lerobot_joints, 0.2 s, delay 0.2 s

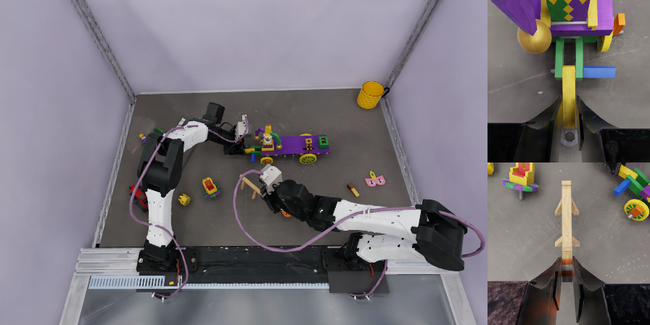R joints 64 67 31 6 16 7, 189 -20 114, 61 63 -49, 72 -69 2, 12. L joints -19 122 85 -26 49 58, 409 49 38, 1 -81 -59, -100 -2 0, 14. Camera -162 12 954, 49 4 -87, 0 -100 -4
{"right_j1.pos": 64.1, "right_j2.pos": 67.4, "right_j3.pos": 31.1, "right_j4.pos": 6.4, "right_j5.pos": 16.5, "right_j6.pos": 7.4, "right_grip.pos": 13, "left_j1.pos": -19.5, "left_j2.pos": 122.4, "left_j3.pos": 85.0, "left_j4.pos": -26.3, "left_j5.pos": 49.2, "left_j6.pos": 57.5, "left_grip.pos": 15}

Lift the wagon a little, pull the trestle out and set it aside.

{"right_j1.pos": 64.3, "right_j2.pos": 77.3, "right_j3.pos": 24.1, "right_j4.pos": 24.2, "right_j5.pos": 13.0, "right_j6.pos": 4.7, "right_grip.pos": 0, "left_j1.pos": -19.4, "left_j2.pos": 123.8, "left_j3.pos": 84.4, "left_j4.pos": -25.2, "left_j5.pos": 49.5, "left_j6.pos": 57.5, "left_grip.pos": 0}
